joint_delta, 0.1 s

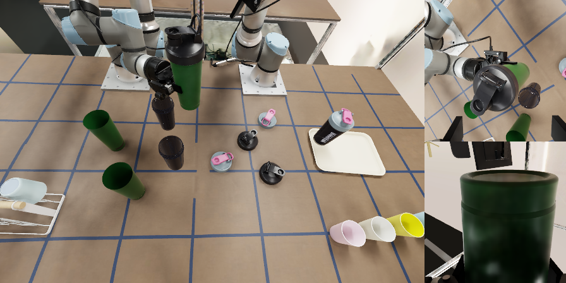R joints 96 -103 137 -56 47 15, 420 -15 350, 62 74 26, -77 64 0, 75. L joints -103 -110 -31 -137 68 205, 451 34 569, -23 -33 -91, 55 73 -41, 88. Camera 819 15 709, -50 7 -86, 2 100 6

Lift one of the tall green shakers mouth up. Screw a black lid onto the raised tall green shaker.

R500500500500500500459 L501501495502499497499
